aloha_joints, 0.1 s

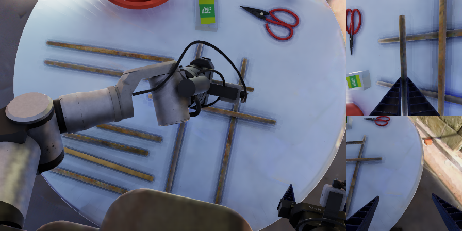R joints 42 -44 3 -145 -8 44 -57, 244 -315 131, 71 0 -71, 1 -100 0, 103. L joints -59 23 -63 -74 37 53 115, 471 -34 54, 40 -33 -86, -91 0 -42, 11. Camera 136 -15 1143, 21 5 -98, 21 -98 0
[-1.025, 0.404, -1.108, -1.292, 0.653, 0.920, 2.008, 0.11, 0.739, -0.768, 0.057, -2.523, -0.148, 0.760, -0.993, 1.00]

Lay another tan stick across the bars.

[-1.029, 0.341, -1.122, -1.213, 0.584, 0.875, 1.986, 0.00, 0.739, -0.768, 0.057, -2.523, -0.148, 0.760, -0.993, 1.00]
